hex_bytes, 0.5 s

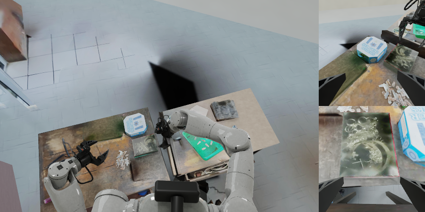R 19 1173 420, -49 87 -12, -23 0 97, 89. L -288 1045 326, 49 56 67, 81 -1 -58, 90. Camera 1241, 2 88 48, 100 -2 0

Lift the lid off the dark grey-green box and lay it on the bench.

80080080080080080001A97BA7DD4F47F6C6B03000
